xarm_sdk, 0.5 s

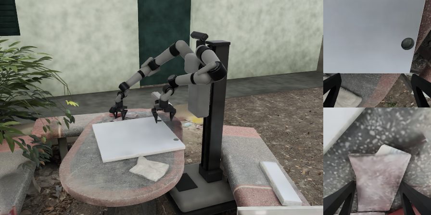R 475 -311 15, 1 1 -100, 73 -68 1, 59. L 301 176 163, -1 -1 -100, -100 1 1, 90. Camera 854 1707 839, -31 -89 -34, -94 33 0
right.set_servo_cartesian([475.2, -310.7, 15.0, 179.6, -0.8, 47.1])
right.set_gripper_position(554)
left.set_servo_cartesian([301.3, 176.0, 162.8, 179.6, -0.5, -90.4])
left.set_gripper_position(846)

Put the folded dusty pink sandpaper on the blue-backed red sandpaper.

right.set_servo_cartesian([475.8, -309.5, 61.0, 179.7, -0.7, 46.9])
right.set_gripper_position(532)
left.set_servo_cartesian([300.3, 174.0, 161.8, 179.6, -0.5, -90.4])
left.set_gripper_position(845)
